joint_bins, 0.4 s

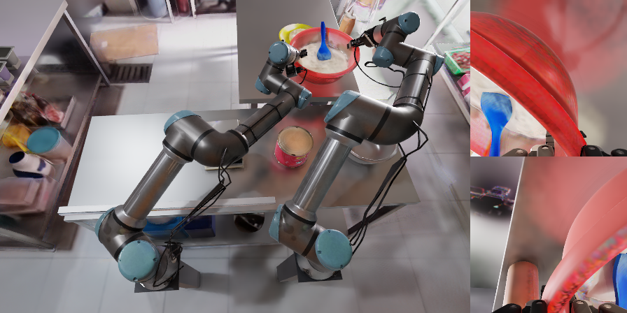R joints 55 -38 44 -121 -58 -42, 905 -598 226, 60 24 -76, -28 96 8, 18. L joints 44 -28 34 -145 -80 -42, 841 -318 226, 64 -41 -65, 15 90 -42, 23. Camera -113 -4 1056, 48 -1 -88, -5 -100 -2

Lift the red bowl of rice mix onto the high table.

128 128 131 125 128 128 0 128 129 130 125 128 128 0
